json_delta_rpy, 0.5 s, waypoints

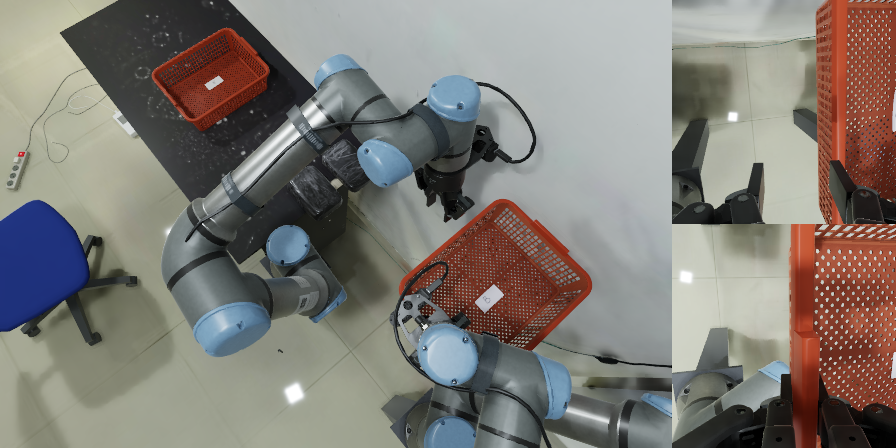R 100 -99 1105, 25 0 -97, 97 -1 25, 14. L 267 88 1172, 0 -23 -97, -4 -97 23, 45. Camera -105 -21 1969, 22 26 -94, 77 -64 0

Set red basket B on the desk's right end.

{"right": {"position": {"x": 0.1, "y": 0.0, "z": -0.1}, "grip": 0.00}, "left": {"position": {"x": -6.6, "y": -45.6, "z": -2.5}, "rotation": {"roll": -1.4, "pitch": 0.7, "yaw": 2.3}}}
